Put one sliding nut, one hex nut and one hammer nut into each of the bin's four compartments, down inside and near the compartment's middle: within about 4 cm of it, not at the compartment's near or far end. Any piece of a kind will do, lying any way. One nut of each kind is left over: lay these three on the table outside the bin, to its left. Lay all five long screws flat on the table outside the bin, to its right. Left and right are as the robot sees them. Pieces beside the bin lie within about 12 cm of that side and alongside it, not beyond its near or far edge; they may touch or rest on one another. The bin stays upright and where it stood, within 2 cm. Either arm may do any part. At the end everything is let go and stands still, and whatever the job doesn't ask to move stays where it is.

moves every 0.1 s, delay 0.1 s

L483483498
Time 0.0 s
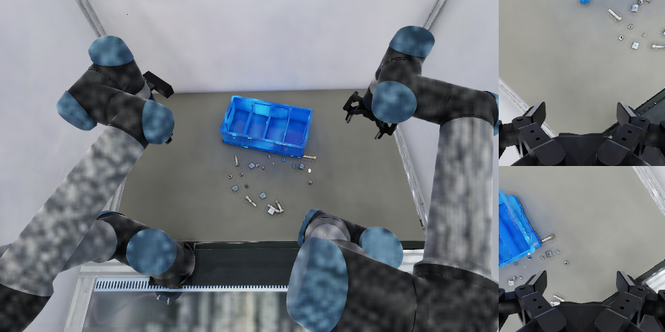C562 R576667367498600501577502436085 L426667366502600501577499436085

L467467496
L453454495
L454454495
L453454495
L454454494
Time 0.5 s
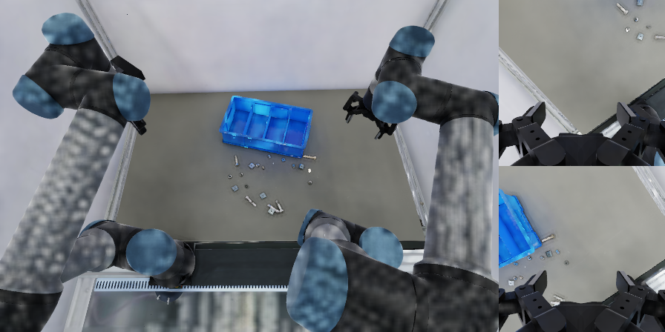C562 R576667367498600501577502436085 L410651365502600501577499436085

L470472496
L487488498
L500502499
L500502499
L500502499
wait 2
R496502501500499500500
R485507503500496500500
R468515504500491500500
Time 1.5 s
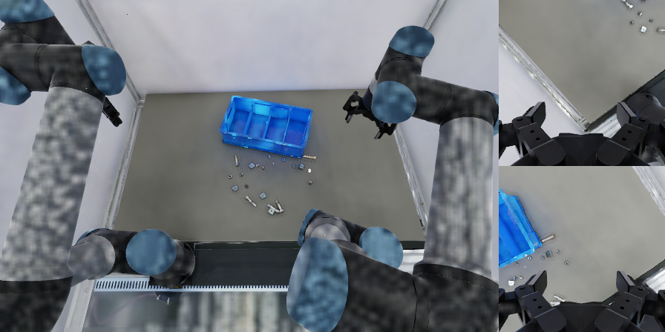C562 R575667368499600501577502437085 L401641364502600501577499436085

R450523504499486500500
R436530500499482500500
R426534494499480499500
R420537485500478499500
R418538477499478499500
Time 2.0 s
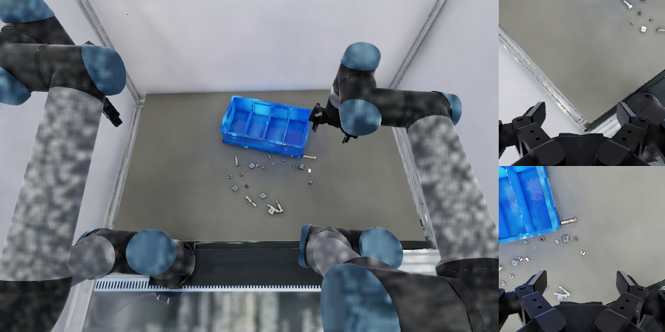C562 R547679367499600501592501460085 L401642364502600501577499436085

R422537469499479500500
R430534464499481499500
R442530463500483499500
R457524467500486499500
R474516477499491500500
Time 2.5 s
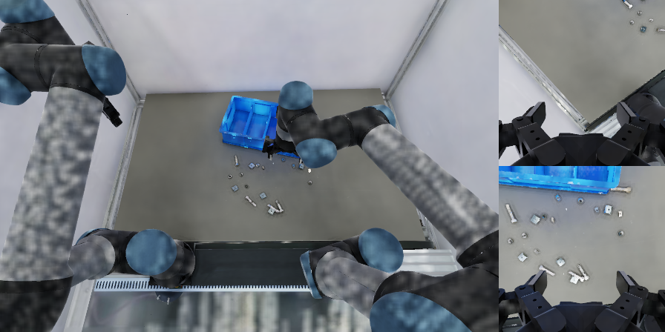C562 R518693354500600500599500487085 L401642364502600501577499436085

R489508488499496500500
R497504495
R499502497
R499502498
R500501498
R500501498
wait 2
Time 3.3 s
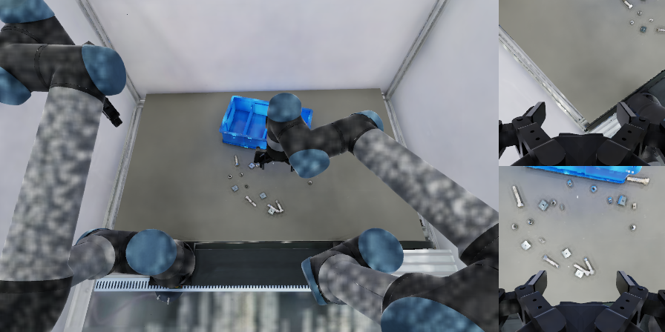C562 R515695351500600500600500491085 L401642364502600501577499436085

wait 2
R495504502500498500500
R482515508500490500500
R463531514500481500500
R446547517500472500500
R435560513500467500500
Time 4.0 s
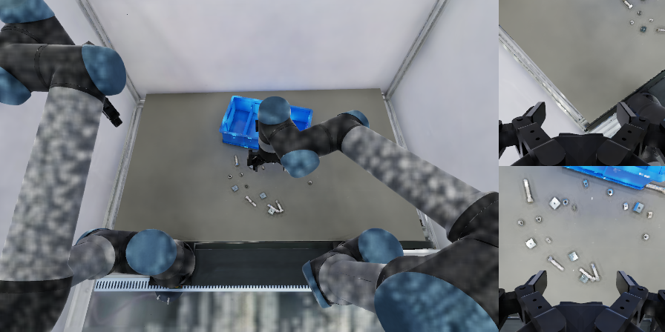C562 R507702354500600499600500505085 L401642364502600501577499436085

R431568505500465500500
R435568497501467500500
R448559492501473500500
R467540493500482500500
R484519496500492500500
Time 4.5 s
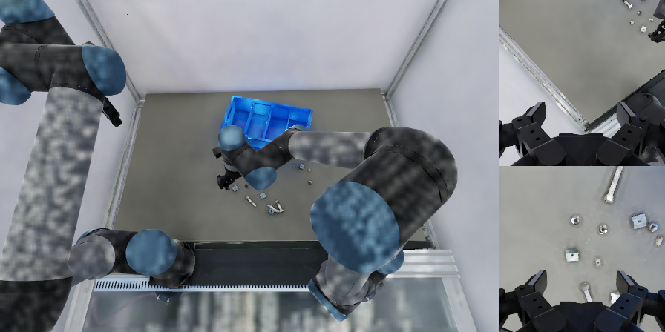C562 R479732353501600500585500553085 L401642364502600501577499436085

R495504500
R498499502
R499499502
R499499502
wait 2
R498505503
R498509504
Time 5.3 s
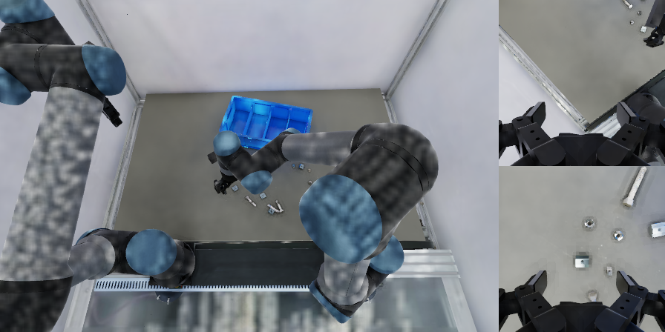C562 R478733353500600500584500555085 L401642364502600501577499436085

R498509504
R498508504
R498508505
R498509505
R499506504
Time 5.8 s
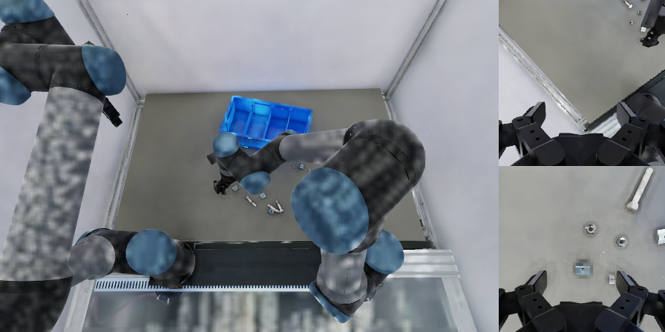C562 R477737354500600500584500555085 L401642364502600501577499436085

R499505504
R499505504
R499506505
R499506505
R499505505
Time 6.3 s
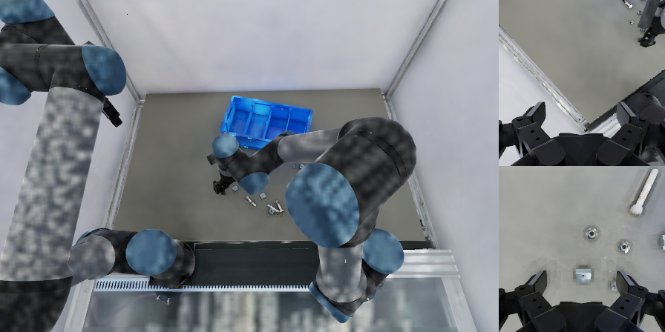C562 R476740355500600500584500555085 L401642364502600501577499436085

R500505504
R501505503
R501505502
R502505502
R502505501
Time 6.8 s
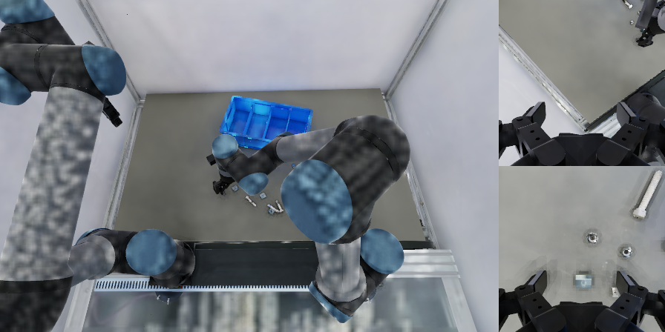C562 R475741356500600500584500555085 L401642364502600501577499436085

R502504501
R502504501
R502504501
R502504501
R502504501
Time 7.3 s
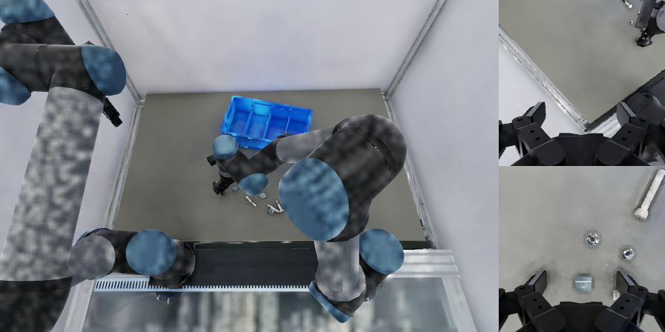C562 R475742356500600500584500555085 L401642364502600501577499436085

R502504500
R502505500
R503504500
R502504500
R502504500
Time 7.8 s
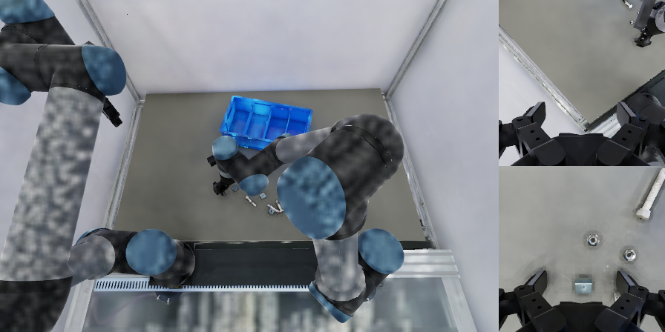C562 R475743356500600500584500555085 L401642364502600501577499436085

R502505500
R503504500
R503503500
R503502500
R503502500
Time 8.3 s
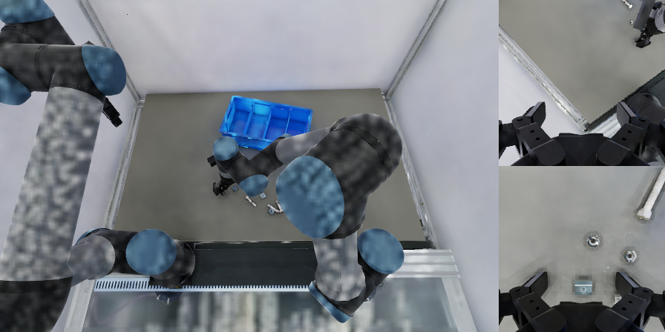C562 R475744356500600500584500555085 L401642364502600501577499436085

R503502500
R503502500
R503502500
R503502500
R503491500
R503481500
R502482500499501500460
R502492501500501500460
R501499502500500500460
R501499502500500500460
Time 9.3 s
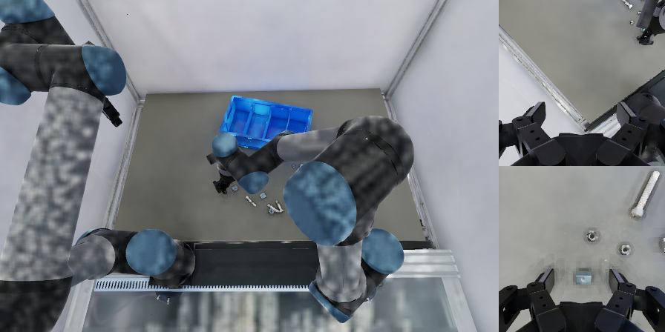C562 R476740356500600500584500555060 L401642364502600501577499436085

R501499502500500500460
R501500501500501500460
R501499501500501500474
R501500501500500500482
R501500501500500500482
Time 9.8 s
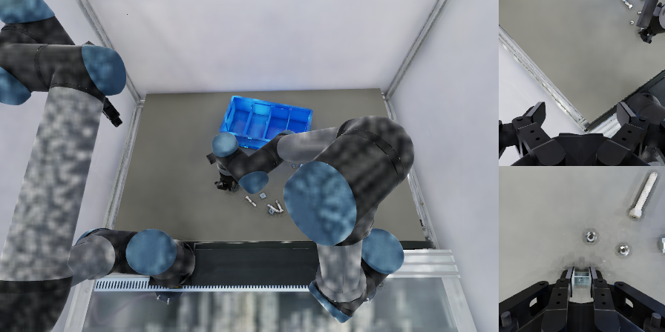C562 R476739356500600500584500555019 L401642364502600501577499436085

R500500501500500500482
hold
hold
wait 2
R500481500
R500462500
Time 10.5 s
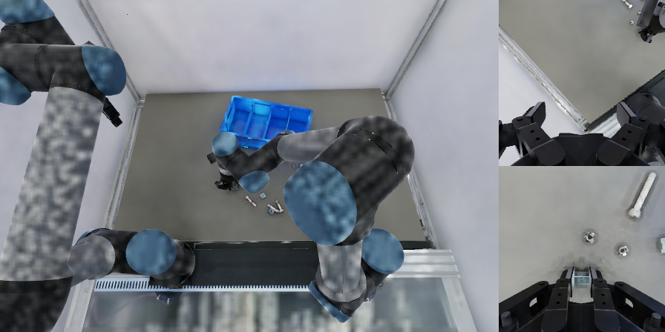C562 R476739356501600499584500555019 L401642364502600501577499436085

R495454517
R490461533
R485467547
R485468548
R485470549
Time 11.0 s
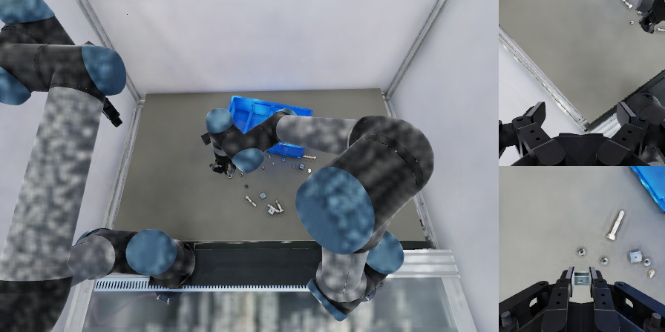C562 R473722367500600500584500554019 L401642364502600501577499436085

R486471548
R486471548
R485470548
R485470548
R485471548
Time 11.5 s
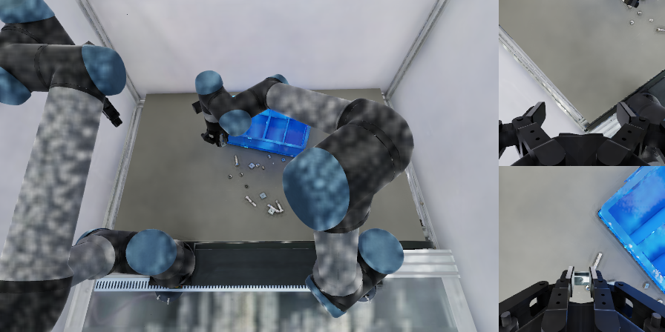C562 R465707391500600500584500554019 L401642364502600501577499436085

R491482531
R496493514
hold
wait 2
R497504506
R490514524
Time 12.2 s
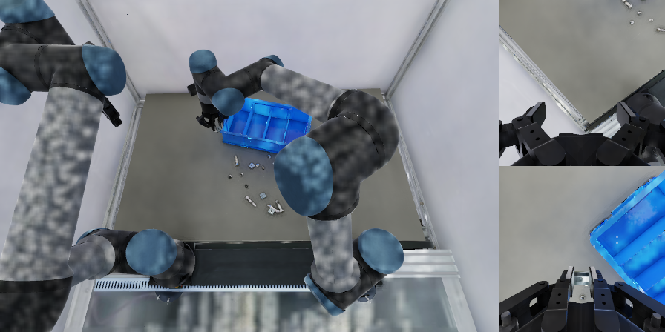C562 R463702399500600500584500554019 L401642364502600501577499436085

R482529547
R476544567
R474557577
R476565578
R481567570
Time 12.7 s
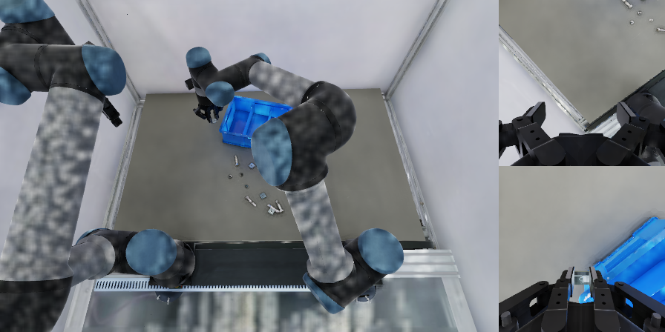C562 R454719423500600500584500555019 L401642364502600501577499436085

R488559555
R493541534
R497520516
R499505504
hold
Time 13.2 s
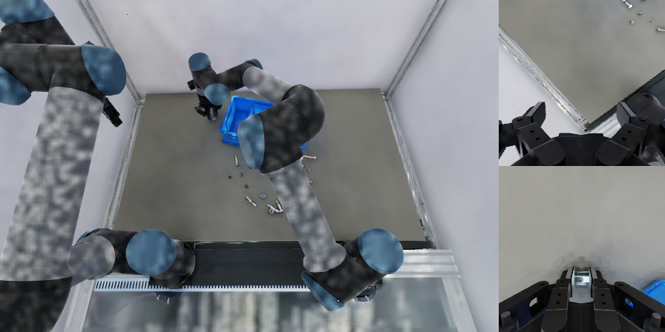C562 R450738441500600499584500555019 L401642364502600501577499436085

hold
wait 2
R500499501500500500514
R500499501500500500508
R500489501500500500508
R500479500
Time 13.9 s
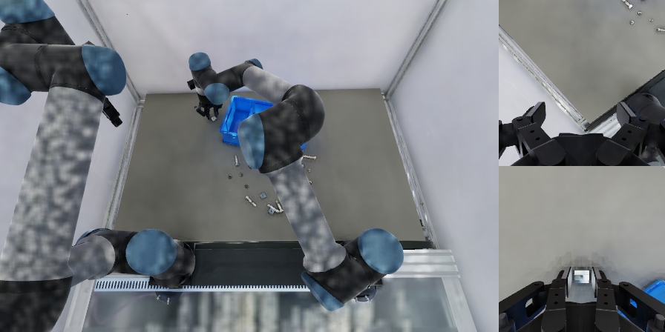C562 R450738442500600499584500555027 L401642364502600501577499436085

R503465490
R506459481500499500500
R510459466
R511463458501498500500
R512467450
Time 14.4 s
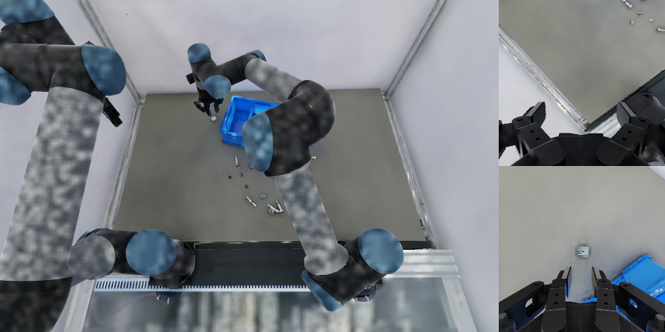C562 R454723433501600499584500555027 L401642364502600501577499436085

R511467450501498501500
R511467449
R511467449500498500500
R511467449
R510468449500497500500
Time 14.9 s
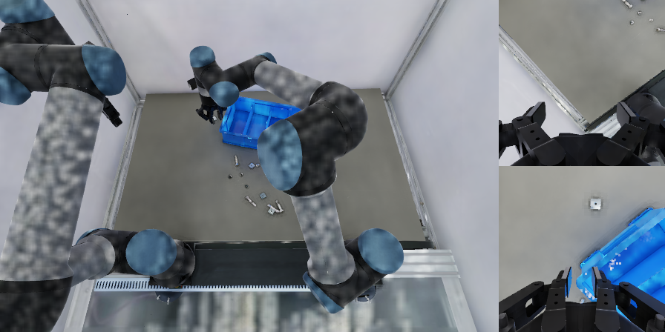C562 R460711414500600500583500556027 L401642364502600501577499436085

R506479466
R501490482
R497499496
R497499496
R497499496
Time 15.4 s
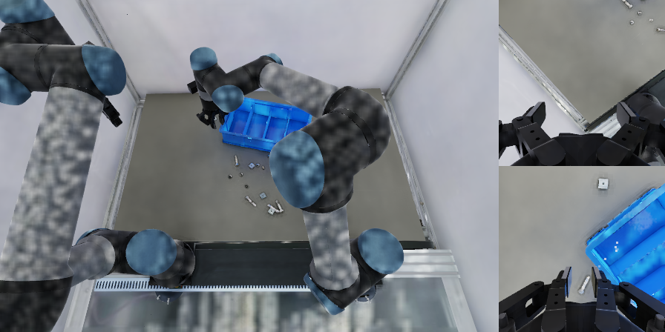C562 R462704404500600500582500558027 L401642364502600501577499436085

R498499497
R499499498
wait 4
R501505495
R503516483
R507532465
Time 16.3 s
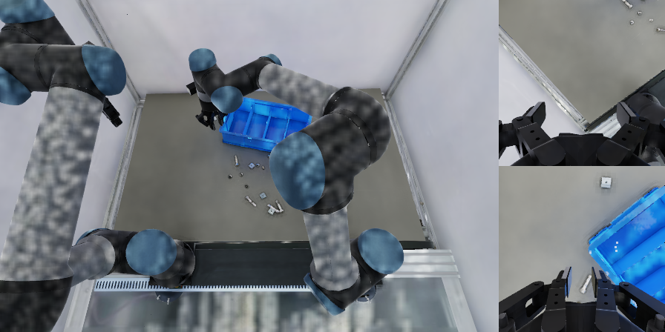C562 R462705402500600500581500558027 L401642364502600501577499436085

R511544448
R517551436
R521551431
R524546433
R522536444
